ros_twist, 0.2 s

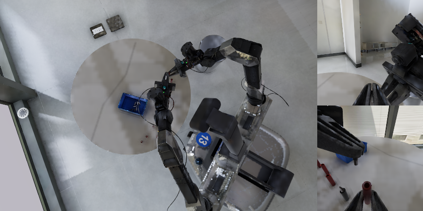R 444 -185 517, 53 62 -58, 76 -65 0, 10. L 450 -154 577, 36 -90 -26, -92 -38 2, 3. Camera 313 165 1508, 9 -16 -98, -86 -51 0

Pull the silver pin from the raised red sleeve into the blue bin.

right_twist: {linear: {x: -0.001, y: -0.029, z: -0.026}, angular: {x: -0.04, y: 0.04, z: -0.10}}
right_gripper: {position: 0.000}
left_twist: {linear: {x: 0.030, y: 0.135, z: -0.012}, angular: {x: 0.26, y: 0.11, z: 0.13}}
left_gripper: {position: 0.000}
